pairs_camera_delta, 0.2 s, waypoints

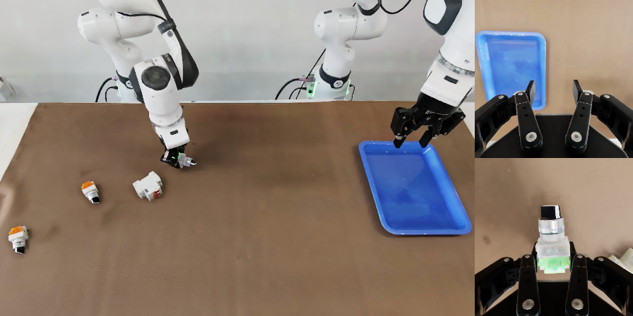R -189 7 1042, 1 58 82, -34 77 -54, 38. L 391 -35 729, -5 65 76, -100 1 -7, 58. Camera 880, 2 -59 -80

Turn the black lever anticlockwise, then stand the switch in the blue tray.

R: position x=+18 y=-21 z=-41 rotation rx=-0.1 ry=+3.3 rz=-6.3 grip=-38 | L: position x=-45 y=-17 z=+8 rotation rx=-2.1 ry=-0.5 rz=+6.6 grip=-34
